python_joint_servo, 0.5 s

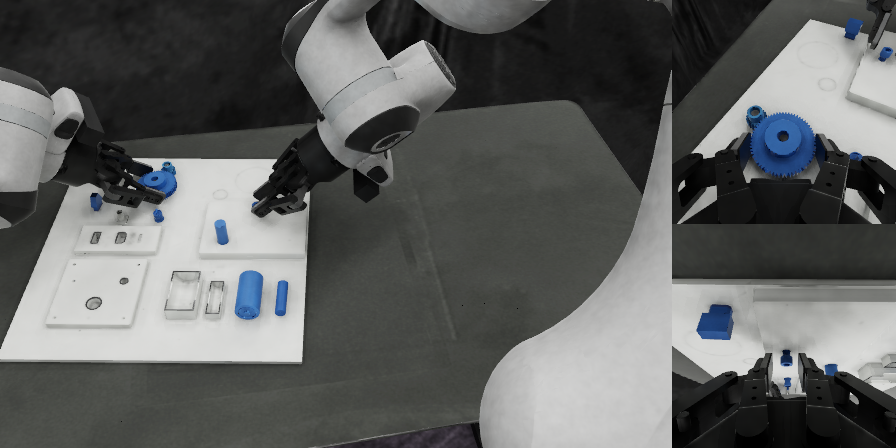R joints -20 37 34 -122 65 154 2, 559 -28 45, 13 69 -71, -98 18 0, 26. L joints 10 42 -10 -107 -69 138 89, 647 146 26, 22 -69 -69, -96 -30 0, 58. Camera -120 -5 707, 67 -13 -73, -18 -98 1
right.servo_j([-0.351, 0.641, 0.599, -2.133, 1.127, 2.695, 0.042])
right.gripper.move(0.026)
left.servo_j([0.167, 0.727, -0.168, -1.864, -1.197, 2.408, 1.546])
left.gripper.move(0.058)

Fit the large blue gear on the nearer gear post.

right.servo_j([-0.350, 0.640, 0.598, -2.136, 1.129, 2.695, 0.042])
right.gripper.move(0.000)
left.servo_j([0.168, 0.725, -0.168, -1.864, -1.194, 2.403, 1.540])
left.gripper.move(0.072)
